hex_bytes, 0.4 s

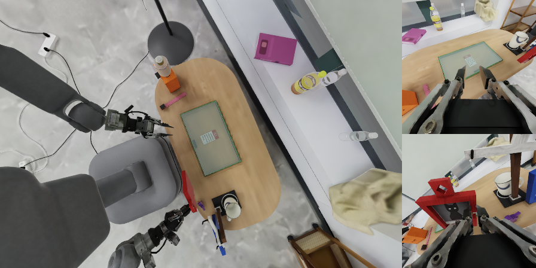R -43 651 -279, 78 39 49, 30 45 -84, 14. L -135 629 54, 82 57 -10, -12 0 -99, 31. Camera 841, 0 100 6, 100 0 0

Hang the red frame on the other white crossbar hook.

83086D7A586D8947DBFFF800800800800800800A30
